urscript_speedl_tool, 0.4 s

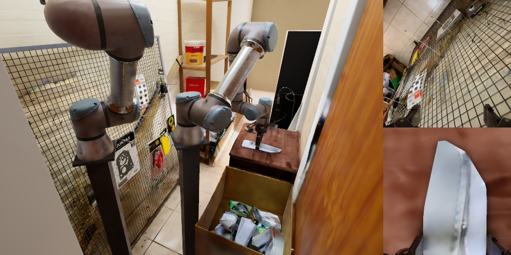R 428 711 1097, 0 100 0, -43 0 -90, 88. L -460 95 1130, -14 87 48, -96 0 -28, 87. Camera 720, 0 46 89, 100 0 0

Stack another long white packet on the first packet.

speedl(in_tool([-0.020, 0.093, -0.151, -0.01, 0.00, 0.15]), a=5) # right
rq_move(0) # right
speedl(in_tool([0.000, 0.000, 0.000, 0.00, 0.00, 0.00]), a=5) # left
rq_move(0) # left
